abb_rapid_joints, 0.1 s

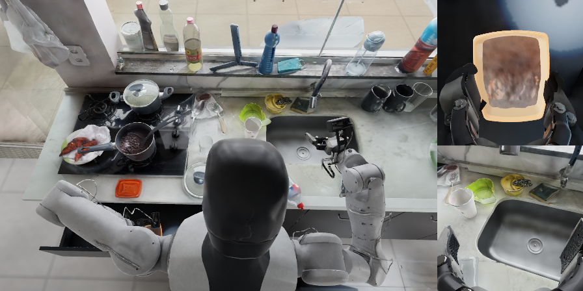R joints -82 -43 120 -131 -25 1 62, 456 -333 275, 92 29 -28, 30 -95 -1, 120. L joints -11 -27 87 -101 49 3 15, 161 368 -195, 11 -41 -91, -97 -26 0, 74. Camera -100 27 1103, 50 2 -87, 3 -100 -1
T_ROB_R: MoveAbsJ [-82.2,-42.5,119.6,-130.9,-25.3,1.0,62.3], vmax, fine, tool0;
T_ROB_R: g_MoveTo 120.2;
T_ROB_L: MoveAbsJ [-11.3,-26.8,87.5,-101.3,49.1,3.3,15.5], vmax, fine, tool0;
T_ROB_L: g_MoveTo 74.0;

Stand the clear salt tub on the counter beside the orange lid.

T_ROB_L: MoveAbsJ [-16.4,-26.3,91.2,-103.6,50.9,2.3,14.9], vmax, fine, tool0;
T_ROB_L: g_MoveTo 62.4;
